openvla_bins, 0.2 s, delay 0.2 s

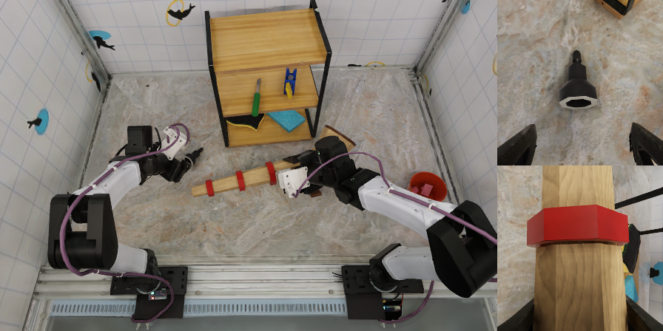R 111 9 943, -60 -11 79, -19 -94 -28, 54. L -206 -15 1022, 37 -8 93, 79 55 -27, 69. Camera 951, -4 -49 -87

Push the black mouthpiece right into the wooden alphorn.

128 128 128 128 128 128 108 128 128 128 128 128 129 184
